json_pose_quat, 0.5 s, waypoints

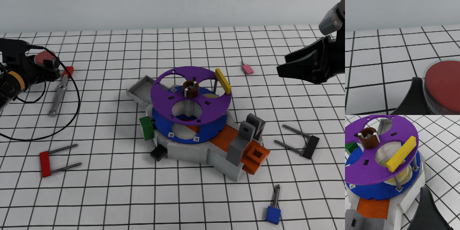R 454 -162 189, 37 76 -53, 82 -53 -20, 43. L 635 380 62, 93 -18 -32, -19 -98 2, 56. Camera 17 48 581, 64 1 -77, -1 -100 -2
{"right": {"position": [0.454, -0.162, 0.189], "rotation": [0.303, -0.790, -0.375, -0.378], "gripper": 0.043}, "left": {"position": [0.635, 0.380, 0.062], "rotation": [0.064, 0.811, -0.069, 0.578], "gripper": 0.056}}

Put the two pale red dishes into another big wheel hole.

{"right": {"gripper": 0.042}, "left": {"position": [0.481, 0.252, 0.125], "rotation": [0.094, 0.785, -0.102, 0.603], "gripper": 0.015}}
